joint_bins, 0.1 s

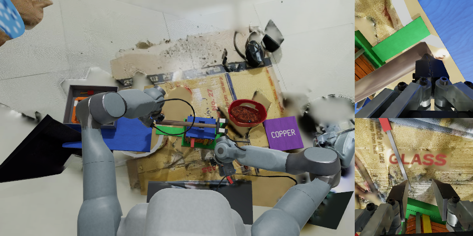R joints 1 47 -83 100 -55 30 -50, 318 -175 130, 0 0 -100, -32 95 0, 31. L joints -30 -79 122 -68 48 -35 5, 517 143 168, 2 -1 -100, 54 84 0, 0. Camera 71 31 1518, 33 1 -95, 6 -100 1

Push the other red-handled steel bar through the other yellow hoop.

127 119 120 129 106 133 145 81 128 128 128 128 128 128 128 0
